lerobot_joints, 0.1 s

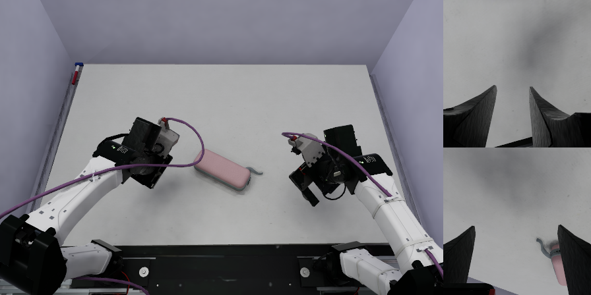R joints 12 60 48 -52 -8 -30, 214 -252 118, 40 22 -89, -67 73 -12, 93. L joints -26 71 52 -46 -4 10, 242 213 100, 42 -12 -90, -52 -84 -13, 37. Camera -169 25 942, 52 -2 -86, 0 -100 2
{"right_j1.pos": 12.0, "right_j2.pos": 60.2, "right_j3.pos": 48.1, "right_j4.pos": -52.0, "right_j5.pos": -8.3, "right_j6.pos": -29.9, "right_grip.pos": 100, "left_j1.pos": -25.5, "left_j2.pos": 71.2, "left_j3.pos": 52.5, "left_j4.pos": -46.1, "left_j5.pos": -4.1, "left_j6.pos": 9.7, "left_grip.pos": 40}

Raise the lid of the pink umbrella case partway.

{"right_j1.pos": 19.1, "right_j2.pos": 63.0, "right_j3.pos": 48.4, "right_j4.pos": -44.6, "right_j5.pos": -9.4, "right_j6.pos": -23.5, "right_grip.pos": 100, "left_j1.pos": -27.1, "left_j2.pos": 73.1, "left_j3.pos": 55.8, "left_j4.pos": -47.8, "left_j5.pos": -7.2, "left_j6.pos": -1.0, "left_grip.pos": 19}
